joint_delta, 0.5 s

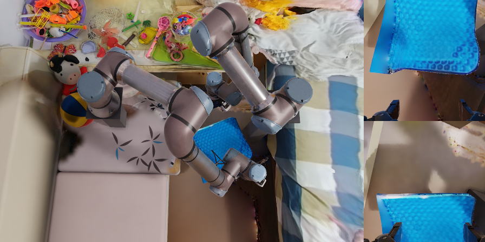R joints 135 -25 141 -190 -83 -155, 48 -136 397, -29 -11 -95, 34 -94 0, 88. L joints -34 -16 66 -135 -87 29, -291 -277 399, 8 4 -100, 47 -88 0, 87. Camera -435 43 2004, 26 1 -97, 2 -100 0

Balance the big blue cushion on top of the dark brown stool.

done
